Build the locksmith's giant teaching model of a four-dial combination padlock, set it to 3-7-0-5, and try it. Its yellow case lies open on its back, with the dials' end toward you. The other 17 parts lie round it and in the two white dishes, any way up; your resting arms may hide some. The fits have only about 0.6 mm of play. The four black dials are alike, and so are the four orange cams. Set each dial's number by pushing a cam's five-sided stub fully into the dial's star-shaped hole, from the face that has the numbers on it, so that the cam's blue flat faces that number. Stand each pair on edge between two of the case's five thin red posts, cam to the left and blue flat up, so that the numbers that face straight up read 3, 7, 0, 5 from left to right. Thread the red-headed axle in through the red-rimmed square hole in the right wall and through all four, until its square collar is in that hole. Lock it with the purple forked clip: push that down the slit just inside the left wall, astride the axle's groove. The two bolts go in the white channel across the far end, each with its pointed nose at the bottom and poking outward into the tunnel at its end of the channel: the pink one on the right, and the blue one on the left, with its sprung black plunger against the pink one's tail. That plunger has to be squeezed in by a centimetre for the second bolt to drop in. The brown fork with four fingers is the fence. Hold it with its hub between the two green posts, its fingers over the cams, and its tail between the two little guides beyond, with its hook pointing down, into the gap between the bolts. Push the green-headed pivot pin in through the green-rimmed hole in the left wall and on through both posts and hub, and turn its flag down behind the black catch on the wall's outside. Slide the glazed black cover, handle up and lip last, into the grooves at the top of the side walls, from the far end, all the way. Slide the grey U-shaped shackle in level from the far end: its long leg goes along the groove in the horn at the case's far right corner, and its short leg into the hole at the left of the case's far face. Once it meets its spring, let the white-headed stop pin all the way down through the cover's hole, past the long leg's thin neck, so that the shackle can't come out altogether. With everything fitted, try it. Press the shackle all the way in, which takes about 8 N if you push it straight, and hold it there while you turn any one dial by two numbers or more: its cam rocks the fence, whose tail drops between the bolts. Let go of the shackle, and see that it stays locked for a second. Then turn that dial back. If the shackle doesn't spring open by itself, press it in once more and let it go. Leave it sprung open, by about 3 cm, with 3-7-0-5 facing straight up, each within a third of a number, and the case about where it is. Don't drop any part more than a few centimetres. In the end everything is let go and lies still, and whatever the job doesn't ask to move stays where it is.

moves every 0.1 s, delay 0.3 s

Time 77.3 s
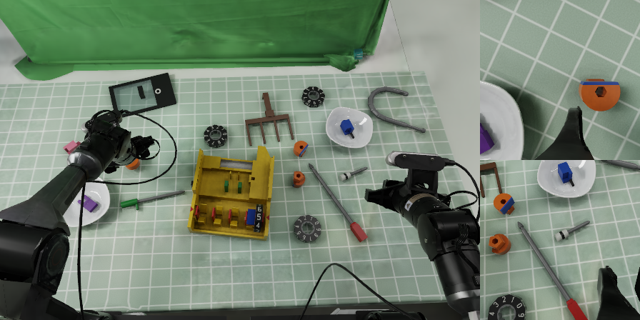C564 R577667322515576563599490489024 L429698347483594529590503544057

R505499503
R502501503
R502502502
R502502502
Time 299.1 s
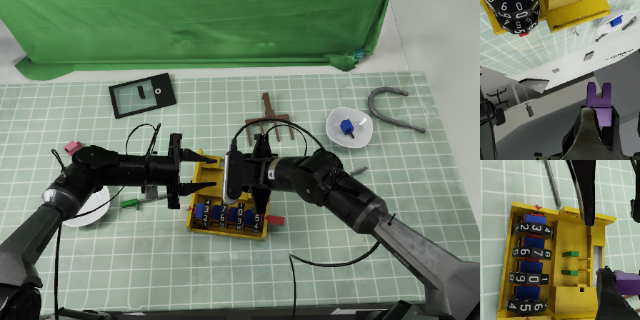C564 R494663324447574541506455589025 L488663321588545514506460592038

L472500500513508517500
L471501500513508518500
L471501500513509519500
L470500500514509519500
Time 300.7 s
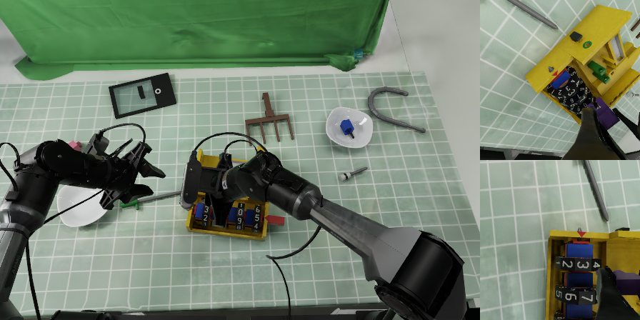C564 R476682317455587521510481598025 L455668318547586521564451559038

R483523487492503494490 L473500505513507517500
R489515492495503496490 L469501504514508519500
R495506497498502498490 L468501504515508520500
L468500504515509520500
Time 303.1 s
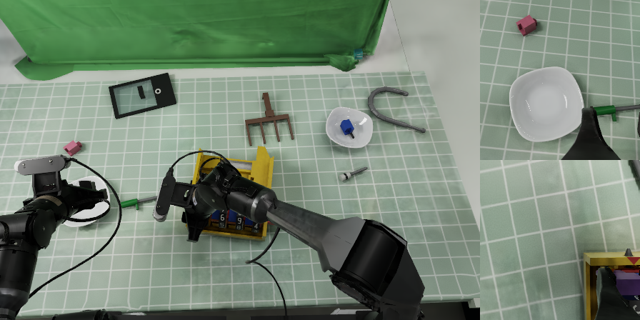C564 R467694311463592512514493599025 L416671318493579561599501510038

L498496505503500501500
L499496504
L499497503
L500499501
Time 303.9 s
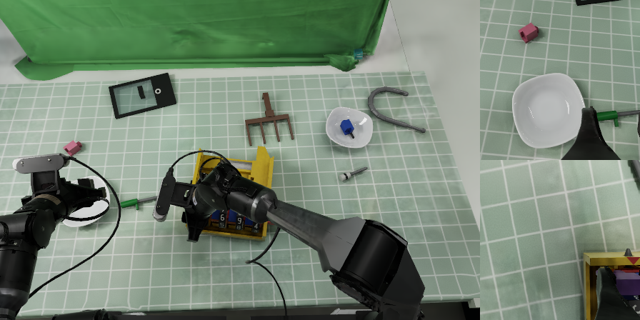C564 R467694311463592512514493599025 L416670319492577563599502510038

R500503501
R500506502
R500506503
R497506502
R495506502
R496506505
R497506508
R499505509
R500505511
R501505512
R502506512
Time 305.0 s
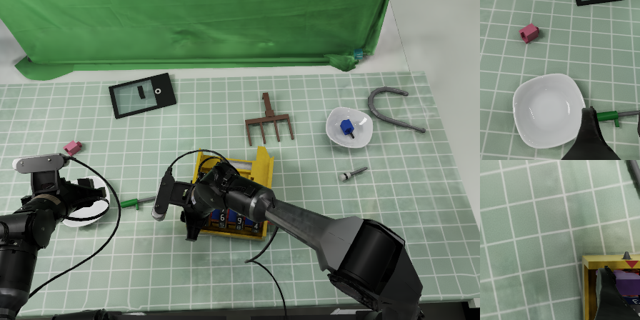C564 R466694312462592513514492599026 L416670319492577563599503510038

R502506511
R502506511
R501506510
R501506507
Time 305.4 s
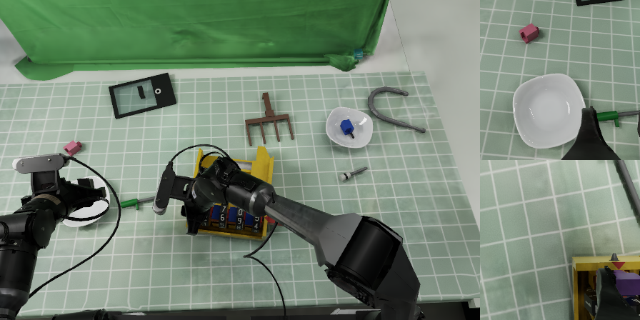C564 R467693315462592513514491599026 L416670319492577563599503510038

R500506503
R500506501
R500506501
R500506501
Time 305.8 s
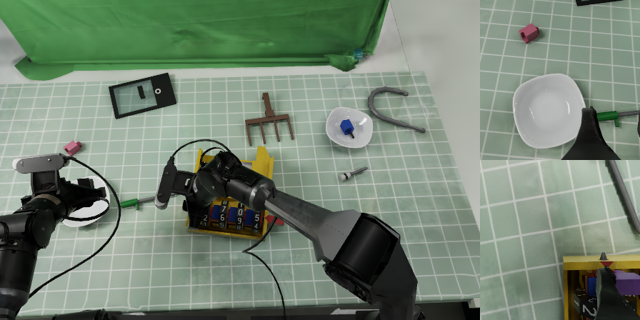C564 R467694318462592514514491599026 L416670319492577563599503510038

R500506501
R500505501
R500503501
hold
hold
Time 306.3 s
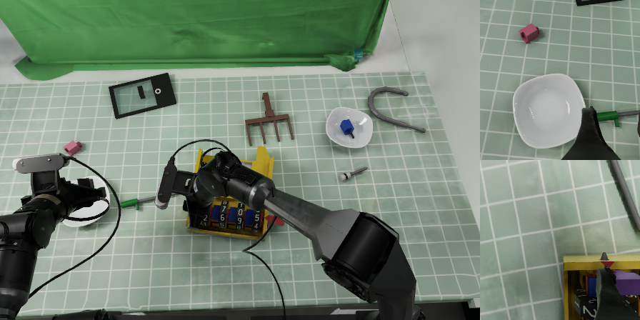C564 R467695318463592513514492599026 L416670319492577563599503510038

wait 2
R499501500
R498502500
R498503500
R499504500
R499504500
R499505500
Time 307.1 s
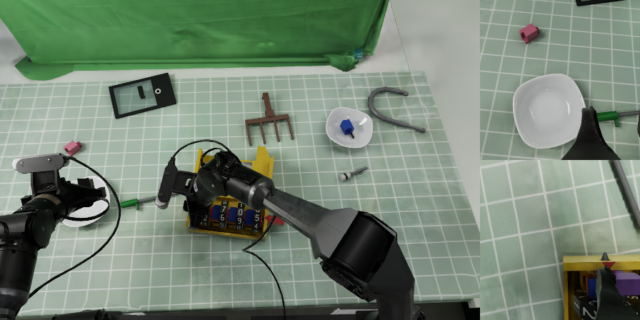C564 R467696318463592512514493599026 L416670319492577563599503510038

R499508500
R499510500
R499512500
R499512500
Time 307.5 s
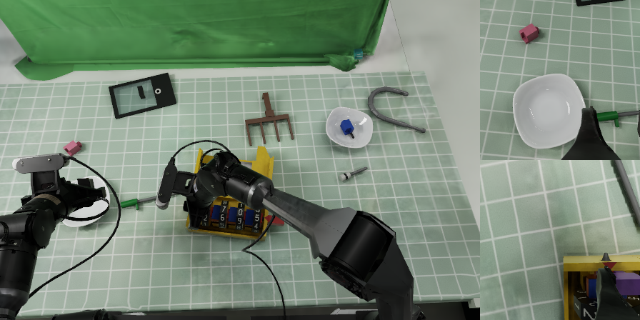C564 R467696318463592512514493599026 L416670319492577563599503510038

R499512500
R500512500
R500509500
R500507500
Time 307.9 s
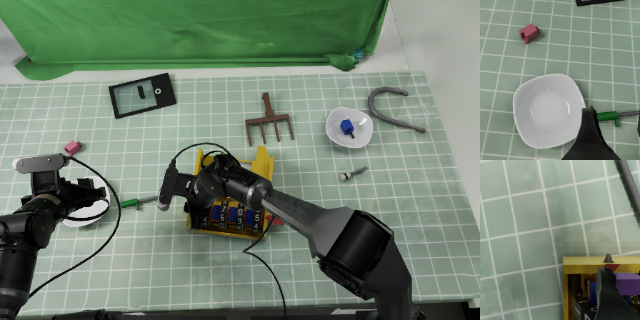C564 R467699318463592512514493599026 L416670319492577563599503510038

R500504500
R500504500
R500504500
R500503500
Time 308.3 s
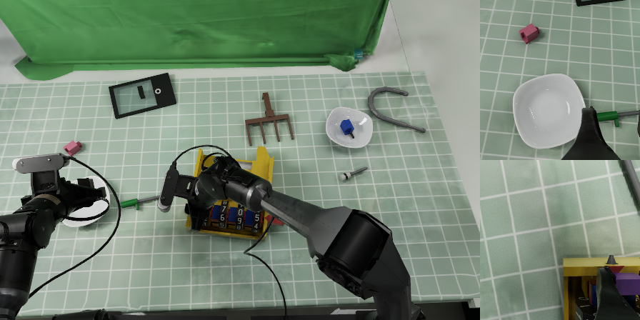C564 R467701318463592512513493599026 L416670319492577563599503510038

R500503500
hold
hold
R500500500
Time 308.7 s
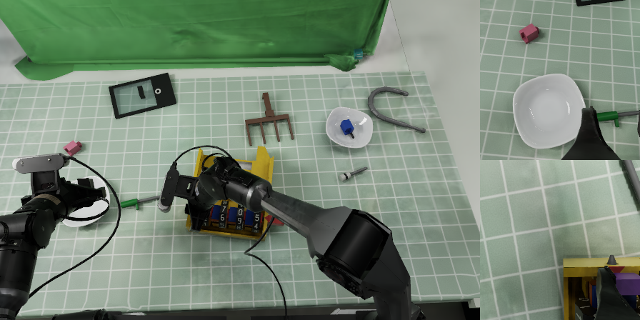C564 R467701318463592512514493599026 L416670319492577563599503510038

R501498500
R501498500500500500515
R500498500500500500515
R500499500500500500513
hold
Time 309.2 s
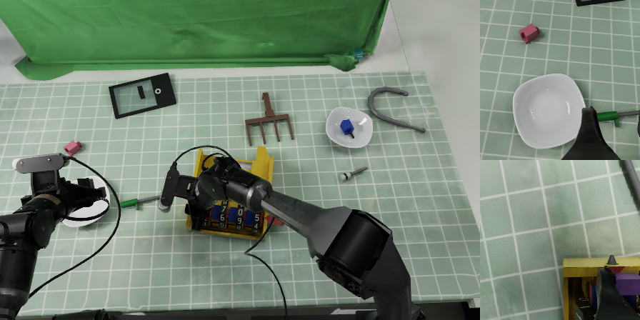C564 R467701318463592512514493599027 L416670319492577563599503510038

R501499499
R502499499
R502499499
R505491499
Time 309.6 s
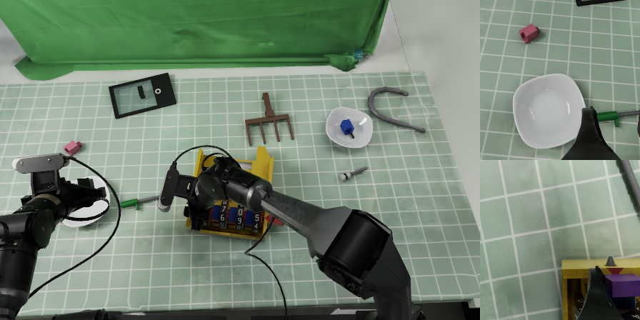C564 R467701318462592513514492599040 L416670319492577563599503510038

R508484498
R512472497
R515462497
R511470498
R507481500
R502490501
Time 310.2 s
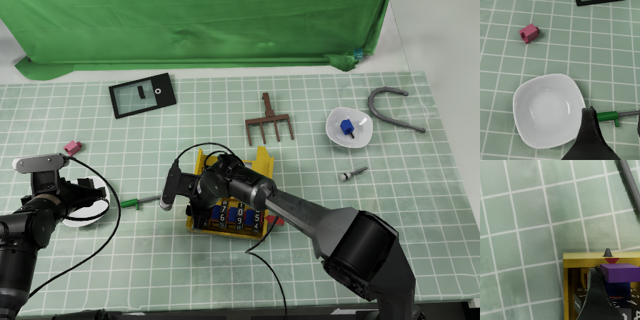C564 R470695317463592511514493599040 L416670319492577563599503510038

R501493502
R501493502
R501493502
R500493502
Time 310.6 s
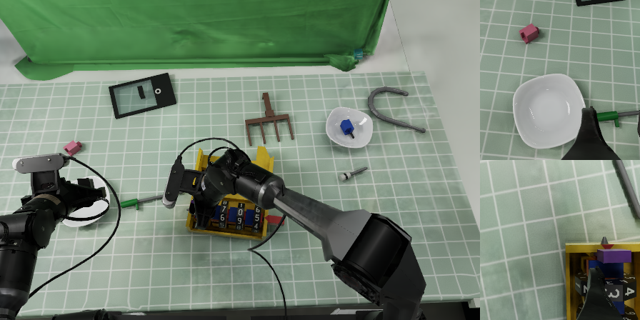C564 R471692317463592511514494599040 L416670319492577563599503510038

R500495502
R500497501
hold
hold
hold
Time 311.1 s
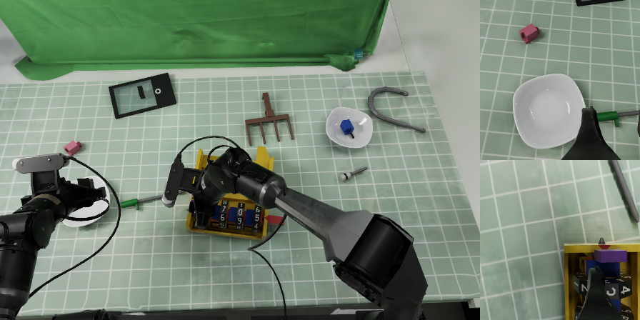C564 R471691317462592512513493599040 L416670319492577563599503510038

R511498500501505501500 L494505507499505501500
R522496500502510501500 L488510514498509501500
R534495501503514502500 L483514522498514501500
R540495503503517503500 L482519527498516500500
R535496503503515503500 L485516524499515500500
R536496503503516503500 L484516525498515501500
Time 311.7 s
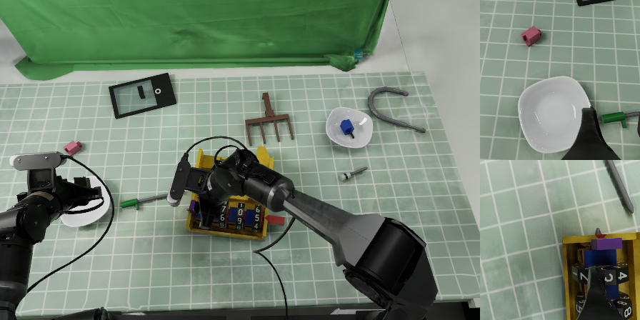C564 R477688317463591516522491597040 L412672322495578562600504503038

R538496502503516502500 L483516526498516501500
R536497502503515502500 L484516523498514500500
R537496503503516502500 L485518522497516499500
R539495502504517502500 L485519523496516499500
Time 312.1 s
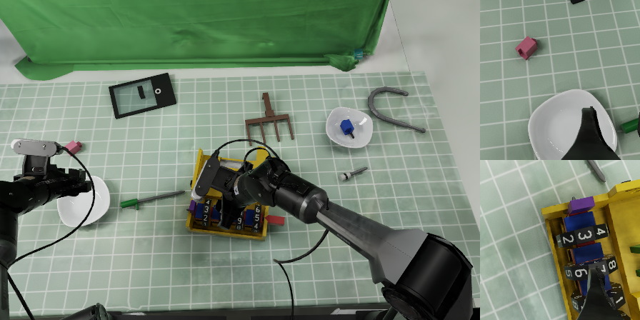C564 R490685318464590526539489591040 L405678331504580559599506485038

R536496502503515502500 L487518521497515499500
R537496502503515502500 L487518521497516499500
R539496502503516503500 L486519522497516498500
R535497502503515502500 L488517520497515498500
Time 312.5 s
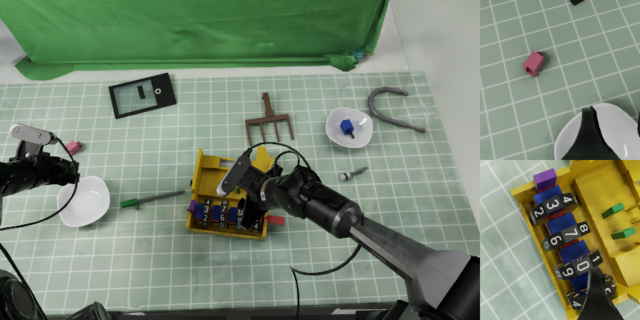C564 R503682319468588536556487582040 L398684339512582555595507469038

R537497502503515502500 L487517520496515498500
R539496502504516502500 L486518521496516499500
R536496501503515502500 L487517519496515499500
R537496501503515502500 L487518517496516499500
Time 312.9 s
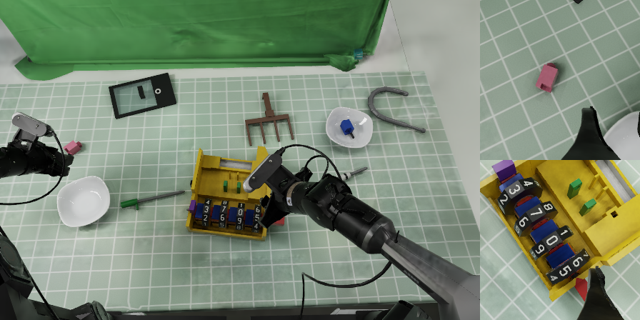C564 R515679320473586544569485571040 L392689347520584551588507453038

R539496501503516502500 L486519518495516499500
R537498500502514502500 L487517516496515499500
R538498500502515501500 L489516513496513499500
R541498499502516501500 L491514511496512499500
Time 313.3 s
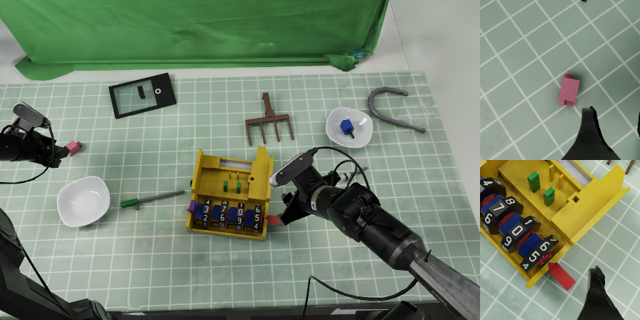C564 R528676321479583552581485556040 L386695356527586544579507439038

R538498499502515501500 L493512508496511499500
R539498499502515501500 L497508503497507498500
R540498499502516502500 L502505498497504498500
R537499498501514501500 L503503496498502498500
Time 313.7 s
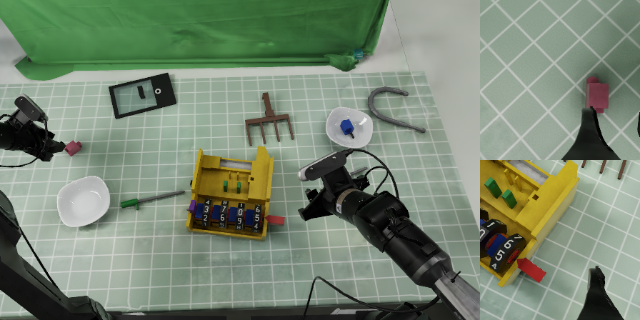C564 R542673322487580559590485540040 L381699362531587538571506430038

R538498498501515501500 L504502496498501498500
R539498498501515502500 L504502496498501497500
R536499498501514502500 L504502496498501497500
R534499498501513502500 L503502497
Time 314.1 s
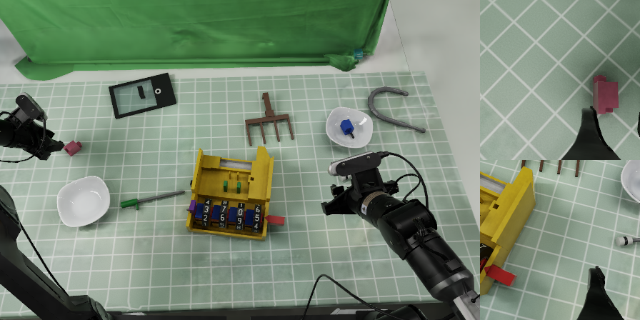C564 R555670323496577563596486523040 L380700362532587537569505428038

R530500498501511502500 L502501498
R526501498500510502500
R521502498500508501500
R513503498500505501500
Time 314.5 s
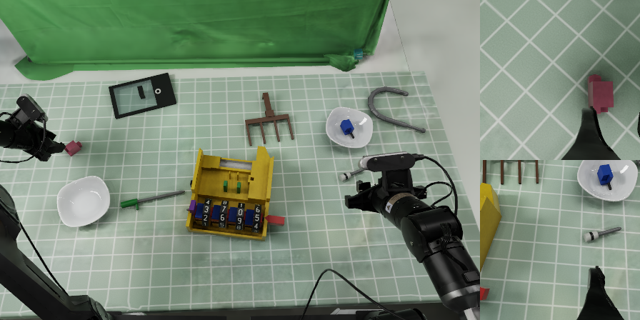C564 R568667323506575566599487505040 L381701361534588535568503427038

R510502498500504501500
R509503499500504501500
R509503499499504501500
R508503499499503501500
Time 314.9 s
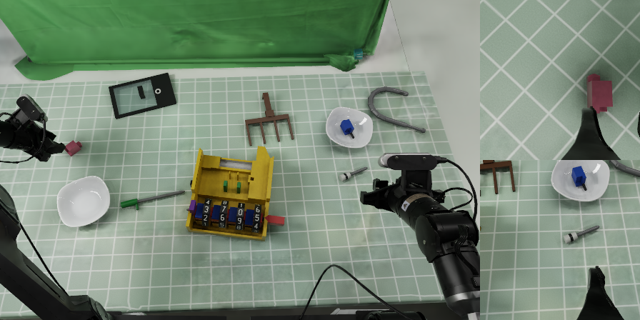C564 R575666323511574566599488496040 L381701361534588535568503427038

R507503500500503501500
R507502500
R507501501500502501500
R504501501
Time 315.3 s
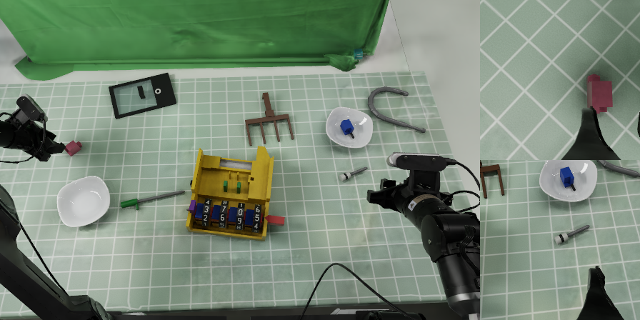C564 R578666322514574566599489492040 L381701361534587535568502427038

hold
R499501502
R498501502
R498501502
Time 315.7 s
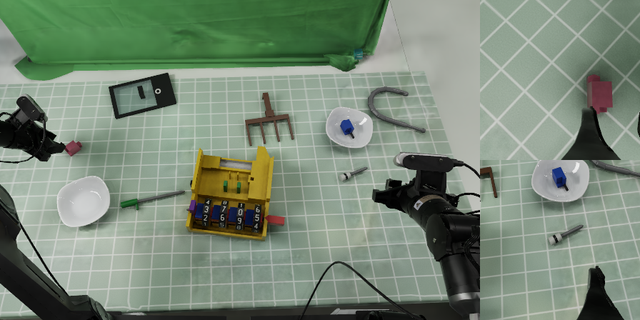C564 R581666322516574565599489489040 L381701361534587535568502427038

R498501502
R499501501
hold
hold
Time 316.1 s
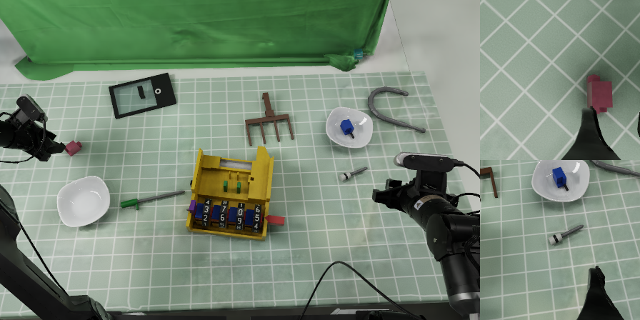C564 R580666322515574565599489489040 L381701361534587535568502427038

hold
hold
L503506503
L506512505
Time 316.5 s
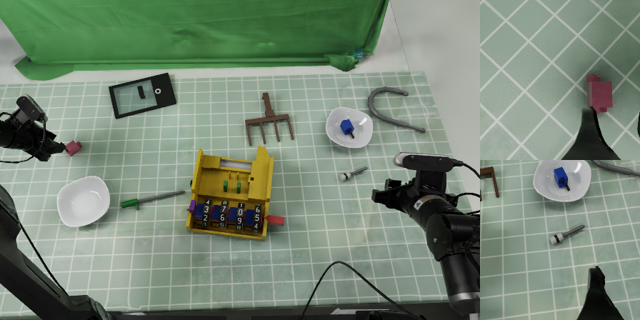C564 R580666322515574565599490490040 L381701361534587535568502427038

L508518507
L508521508
L508519509
L506513506
L505510505
L505510505
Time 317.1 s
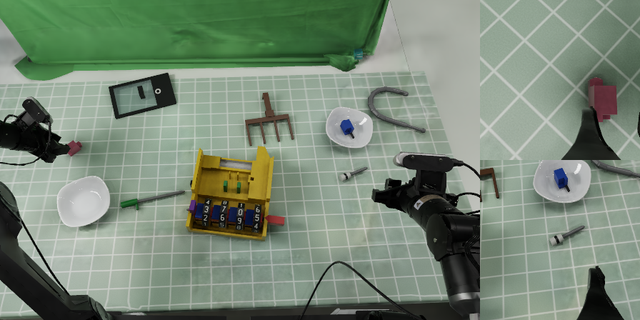C564 R580666322515574566599490490040 L383706363535587534569501427038

L506511505
L506511505
L505508504
L505508504
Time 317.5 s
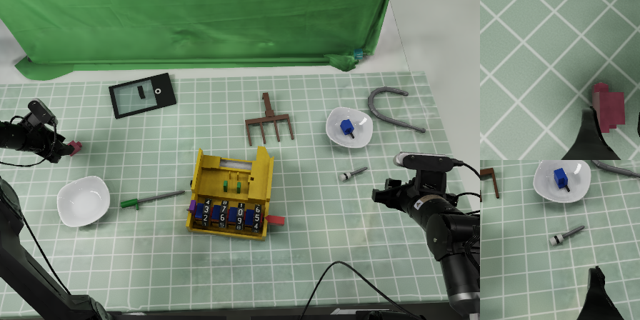C564 R580666322515574566599490490040 L384708364535587534569501427038

L505509504
L504508504
L504506503
L503504502
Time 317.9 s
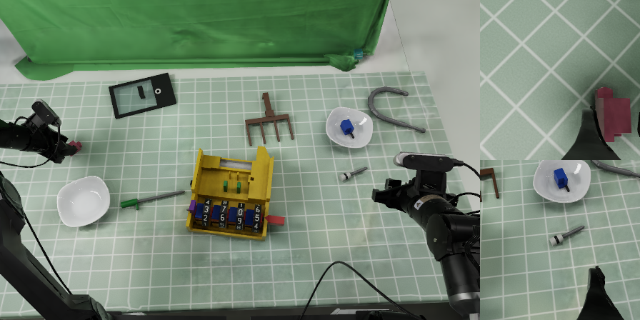C564 R580666322515574566599490490040 L385710365534587535569502427038

L503502502
L503502502
L503502502
L502502501501500501461
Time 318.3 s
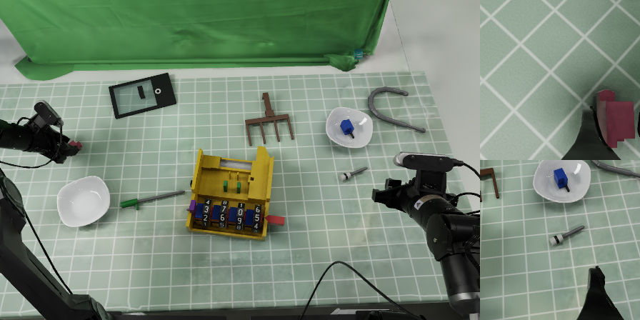C564 R580666322515574566599490490040 L385711365534587535569502427038

L501501501501500501461
L500500501501500500476
L500500500500500500480
L500500500500500500480
L500500500500500500480
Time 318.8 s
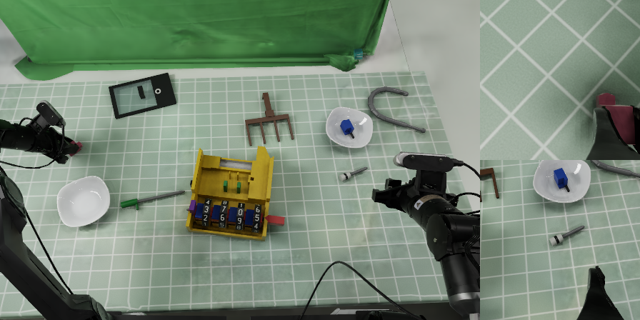C564 R580666322515574566599490490040 L386712365534587535569502427020

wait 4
L501491500
L502481501500501501490
L512470507503503502490
L521460513505506503490
L531462518506508504490
L535468519506509504490
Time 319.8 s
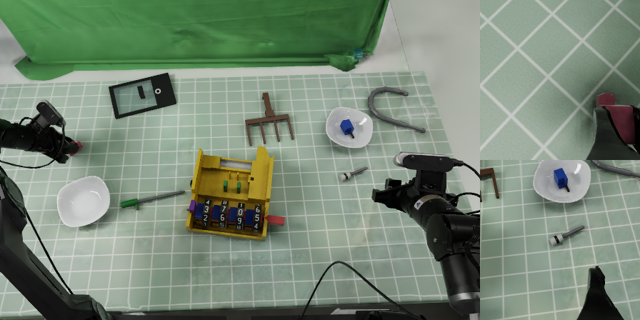C564 R580666322515574566599490490040 L387710366534587535568503427020

L537474518506509505490
L524481512505506504490
L523482511505506503490
L527482512506506503490
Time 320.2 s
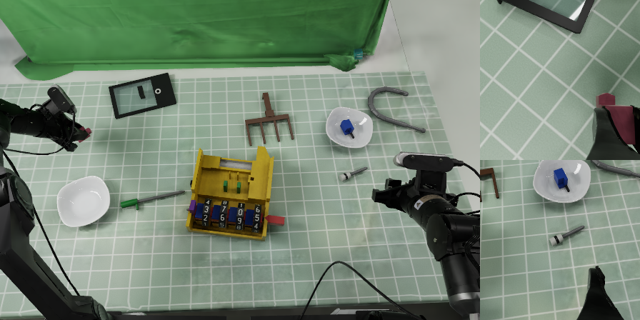C564 R580666322515574566599490490040 L397702371535586537561509422020

L532480514507507504490
L526482512506506503490
L528484509505506503490
L532484509505507503490
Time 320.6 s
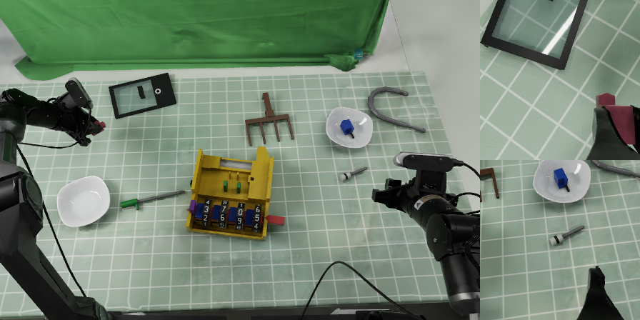C564 R580666322515574566599490490040 L408698375536586537554514417020

L536482510507508503490
L528485507505506502490
L528485505505506502490
L532486504505507502490
